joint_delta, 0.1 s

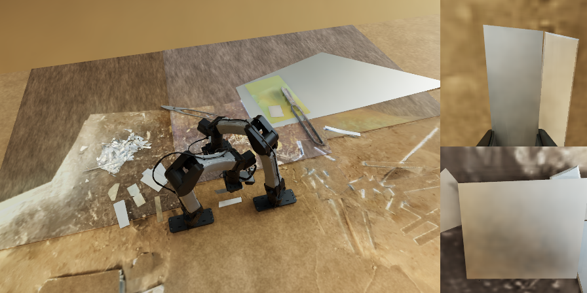R joints 36 111 78 -57 2 29, 291 8 44, 3 -1 -100, 12 -99 1, 98. L joints -68 84 52 -59 0 22, 85 -9 58, 0 2 -100, -100 0 0, 23. Camera -450 184 1130, 58 -15 -80, -24 -97 0

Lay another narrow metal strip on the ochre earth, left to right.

R501531475528504510501 L500500500500500500496
